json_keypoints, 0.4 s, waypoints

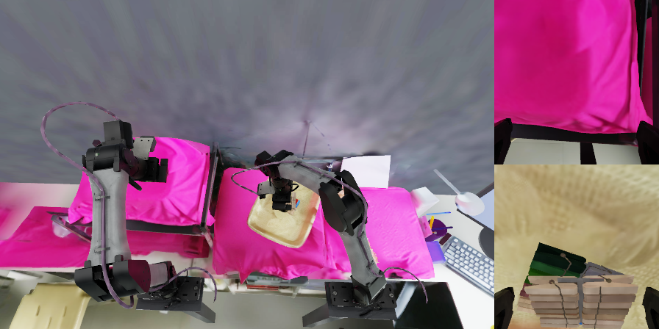R 325 -78 38, 1 -21 -98, 99 -11 3, 90. L 277 354 288, 44 -1 -90, -1 -100 1, 90. Camera -143 35 959, 56 3 -83, 4 -100 -2
{"right": {"points": [323.9, -52.8, 155.3, 270.7, -72.6, 36.2, 379.6, -84.3, 39.9]}, "left": {"points": [224.3, 354.8, 395.9, 276.3, 298.8, 288.3, 277.2, 408.4, 287.5]}}

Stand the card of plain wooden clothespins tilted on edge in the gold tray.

{"right": {"points": [323.9, -52.8, 155.3, 287.3, -74.3, 36.6, 363.8, -82.6, 39.5]}, "left": {"points": [224.2, 354.8, 395.9, 276.2, 298.7, 288.4, 277.2, 408.3, 287.5]}}
